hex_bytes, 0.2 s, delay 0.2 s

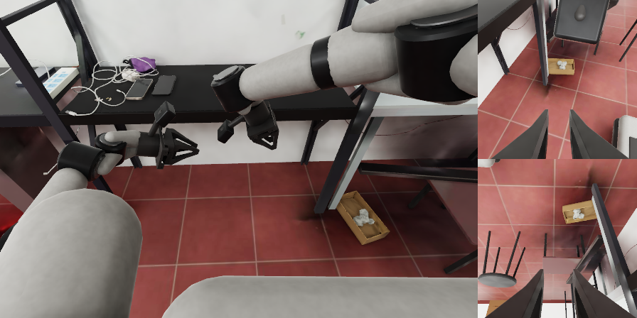R 84 408 458, 44 90 4, -7 -1 100, 26. L -116 414 440, 86 41 30, 33 -1 -94, 19. Base. Camera 499, 0 72 70, 100 0 0

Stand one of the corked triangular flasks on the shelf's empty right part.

800800800800800800B52800800800800800800CC8882818802
